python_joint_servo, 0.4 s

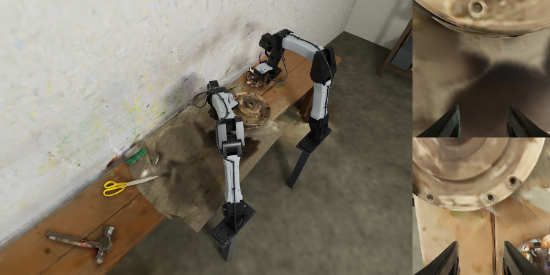R joints -8 106 99 -83 -17 -96, 347 -306 159, 4 28 -96, 100 -4 3, 37. L joints -36 125 111 -66 15 53, 350 0 95, -1 -31 -95, -100 1 1, 41. Camera -227 701 1182, 42 -42 -80, -71 -70 0
right.servo_j([-0.136, 1.850, 1.727, -1.446, -0.292, -1.667])
right.gripper.move(0.037)
left.servo_j([-0.635, 2.176, 1.936, -1.150, 0.262, 0.923])
left.gripper.move(0.041)

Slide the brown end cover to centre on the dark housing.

right.servo_j([-0.159, 1.846, 1.768, -1.526, -0.259, -1.702])
right.gripper.move(0.036)
left.servo_j([-0.617, 2.142, 1.948, -1.202, 0.281, 0.962])
left.gripper.move(0.040)
